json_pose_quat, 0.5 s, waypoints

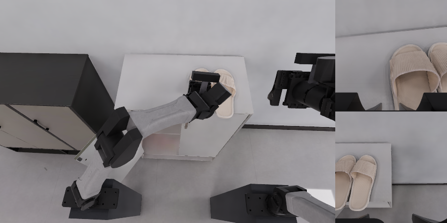R 298 -305 211, 74 0 -68, 0 -100 0, 73. L 394 -42 52, 85 10 -52, 3 -99 -14, 29. Camera -33 37 736, 46 3 -89, 4 -100 -1
{"right": {"position": [0.298, -0.305, 0.211], "rotation": [0.000, 0.915, -0.002, 0.403], "gripper": 0.073}, "left": {"position": [0.394, -0.042, 0.052], "rotation": [0.069, -0.871, 0.024, -0.485], "gripper": 0.029}}

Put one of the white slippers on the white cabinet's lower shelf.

{"right": {"gripper": 0.074}, "left": {"position": [0.450, -0.045, 0.033], "rotation": [0.070, -0.872, 0.019, -0.485]}}
